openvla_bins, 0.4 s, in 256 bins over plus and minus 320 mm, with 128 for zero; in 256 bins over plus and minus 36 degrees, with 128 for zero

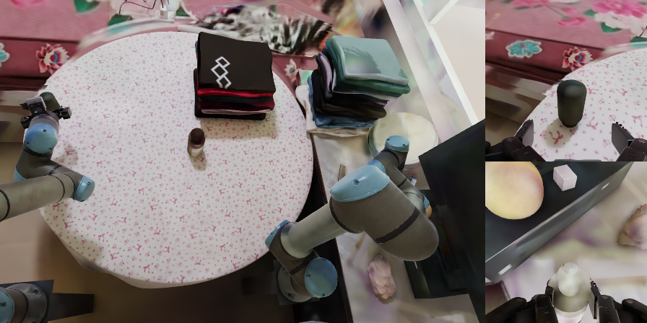R 579 172 1208, 15 76 63, -61 58 -54, 39. L -705 -180 1067, -46 -40 79, 88 -31 35, 87. Camera 1128, 21 -41 -89

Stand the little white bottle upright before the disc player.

140 166 109 103 177 151 1 128 128 128 128 128 128 255
